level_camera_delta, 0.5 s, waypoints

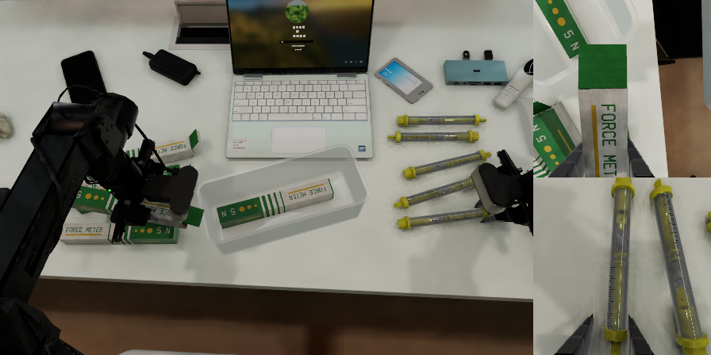R 338 823 330, -56 82 -10, -14 3 99, 28. L -237 712 308, 17 98 -4, -20 0 -98, 32. Camera 850, -6 89 45, 100 7 0

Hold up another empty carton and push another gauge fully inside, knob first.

R482516503502501500476 L500500499500499500495
